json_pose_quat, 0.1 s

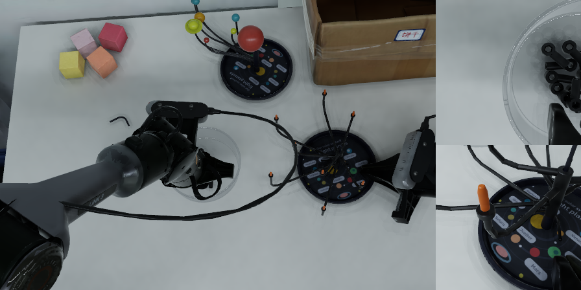R 354 -160 17, 31 79 -53, 93 -36 0, 0. L 348 116 39, 23 0 -97, -9 -100 -2, 17. Camera 20 -23 884, 40 11 -91, 2 -99 -11
{"right": {"position": [0.354, -0.160, 0.017], "rotation": [0.273, -0.721, -0.495, -0.401], "gripper": 0.000}, "left": {"position": [0.348, 0.116, 0.039], "rotation": [0.003, -0.992, 0.046, -0.114], "gripper": 0.017}}

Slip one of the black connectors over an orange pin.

{"right": {"position": [0.351, -0.163, 0.008], "rotation": [0.271, -0.727, -0.495, -0.390]}, "left": {"position": [0.352, 0.110, 0.037], "rotation": [-0.005, -0.990, 0.049, -0.129], "gripper": 0.015}}
